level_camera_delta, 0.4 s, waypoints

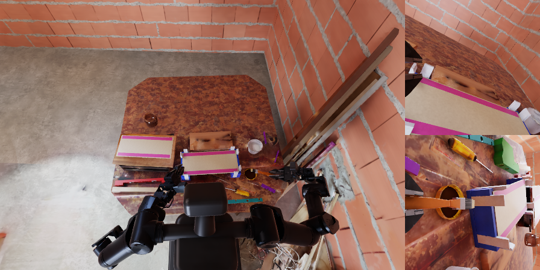R 415 1269 442, -85 50 17, 20 0 98, 17. L -135 1156 446, 36 32 88, 43 78 -46, 14. Camera 1328, -1 87 50, 100 1 0

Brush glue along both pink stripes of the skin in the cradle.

R500496497501499499483 L501500500499499500501
